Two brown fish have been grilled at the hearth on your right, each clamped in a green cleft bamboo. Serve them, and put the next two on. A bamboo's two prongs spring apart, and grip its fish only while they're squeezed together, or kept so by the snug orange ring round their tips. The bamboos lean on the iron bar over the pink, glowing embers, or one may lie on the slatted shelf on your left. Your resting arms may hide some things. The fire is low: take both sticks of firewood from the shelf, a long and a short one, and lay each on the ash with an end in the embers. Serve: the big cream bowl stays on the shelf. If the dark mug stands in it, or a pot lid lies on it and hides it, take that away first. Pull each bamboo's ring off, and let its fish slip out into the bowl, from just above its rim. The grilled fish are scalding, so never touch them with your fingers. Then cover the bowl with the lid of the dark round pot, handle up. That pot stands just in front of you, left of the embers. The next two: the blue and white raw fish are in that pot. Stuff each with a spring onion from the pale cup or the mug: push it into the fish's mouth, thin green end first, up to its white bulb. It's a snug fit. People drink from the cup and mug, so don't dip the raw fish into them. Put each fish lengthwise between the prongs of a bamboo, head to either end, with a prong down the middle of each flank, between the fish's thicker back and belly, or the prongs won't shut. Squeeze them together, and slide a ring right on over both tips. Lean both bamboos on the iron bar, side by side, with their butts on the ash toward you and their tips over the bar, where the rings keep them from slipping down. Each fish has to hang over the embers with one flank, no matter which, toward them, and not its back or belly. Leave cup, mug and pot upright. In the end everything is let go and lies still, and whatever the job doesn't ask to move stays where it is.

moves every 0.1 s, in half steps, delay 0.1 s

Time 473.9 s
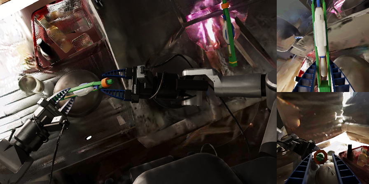C578 R470689296400493504503517598048e597656281 L439713294554526580549568445028e397647193

R552466504
R567456504
R558462506
R542472504
R520486501 L507494512490496500490
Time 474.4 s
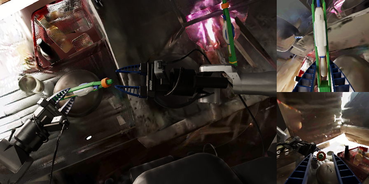C578 R482681297400493504503517598048e606647279 L439713294554526580549568445028e397646193

R506496499e510500492 L515488524482492500490
Re506506493 L534466547468484494490
L545458562457478492490
R498506501499496494500 L550448566460476478490
R493512502499490487500 L545452560465472467490
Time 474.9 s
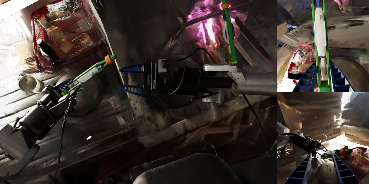C578 R484680297400494503502517598048e608644279 L444709304544546577562547437028e396642197

R489520512498480473500 L537466544476470455490
R484528515497472462500 L529472534490470448490
R475532525496474456500 L517488523491466444490
R469540527493478453500 L513488522489466444490
R469538527486508466500 L513484524491466444490
